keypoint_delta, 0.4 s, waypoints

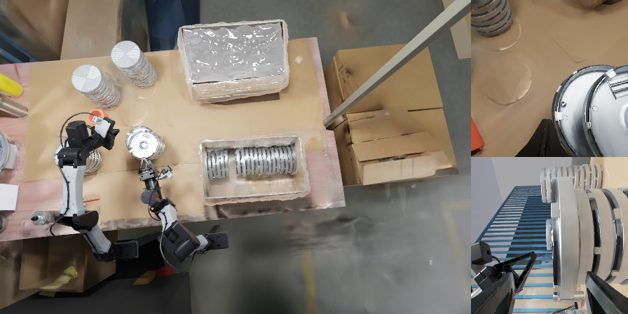R -404 1116 177, -29 -1 96, -2 100 1, 58. L -529 1070 304, 36 73 58, 86 -1 -52, 0. Camera 1317, 0 98 17, 100 0 0

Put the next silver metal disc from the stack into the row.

R496507513499522501503490499 L500496498504498499497498504
